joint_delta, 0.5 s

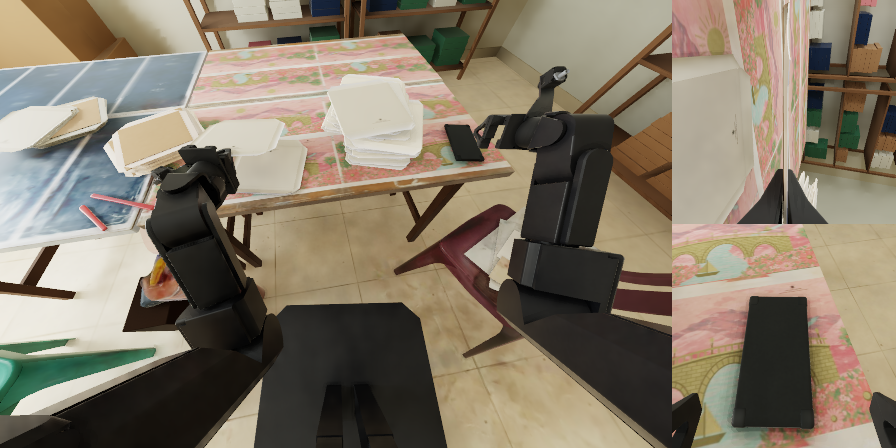R joints -21 23 -12 -99 -23 5 68, 635 -385 99, 82 -5 -56, -6 -100 0, 99. L joints 12 1 14 125 76 59 -24, 574 272 110, 97 1 -24, 24 0 97, 2. Torso joints 160. Base. Camera 218 24 405, 48 0 -88, -2 -100 -1

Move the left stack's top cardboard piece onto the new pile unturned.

R500500500500500500500501 L462498436500530503514498 B500500500
